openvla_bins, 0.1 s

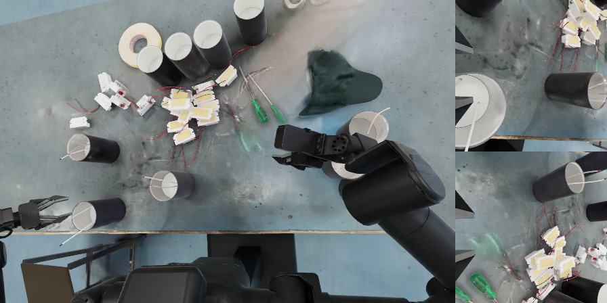R 137 -7 625, -46 -2 89, 19 -98 7, 36. L -557 191 826, 76 -15 63, 32 93 -16, 47. Camera 909, -21 -10 -97

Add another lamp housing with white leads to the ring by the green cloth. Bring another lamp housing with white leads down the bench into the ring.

117 133 130 128 128 128 86 128 128 128 128 128 128 110
